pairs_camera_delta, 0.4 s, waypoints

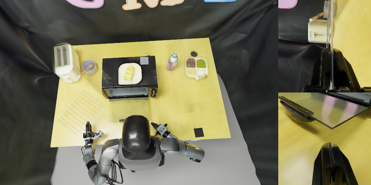R 90 211 1111, -71 -51 49, 67 -70 24, 0. L -326 198 1061, -17 -90 41, 11 40 91, 4. Camera 1149, -1 -34 -94

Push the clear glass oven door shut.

R: position x=-24 y=-6 z=+7 rotation rx=+0.6 ry=-0.2 rz=-0.3 | L: position x=-14 y=-8 z=+22 rotation rx=-3.4 ry=+3.2 rz=-3.8 grip=-4
